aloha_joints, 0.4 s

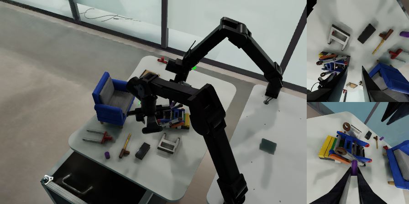R joints 14 135 82 -19 -59 -102, 392 -33 52, -9 86 -50, 82 35 46, 15. L joints -16 121 100 -66 3 -143, 405 162 132, 3 -8 -100, 80 59 -2, 33. Camera 58 757 1024, 32 -58 -75, -88 -48 0
[-0.286, 2.105, 1.749, -1.148, 0.060, -2.497, 0.35, 0.247, 2.356, 1.428, -0.329, -1.031, -1.785, 0.16]

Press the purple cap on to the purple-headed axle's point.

[-0.127, 2.137, 1.814, -1.132, 0.112, -2.420, 0.41, 0.247, 2.356, 1.428, -0.329, -1.031, -1.785, 0.00]
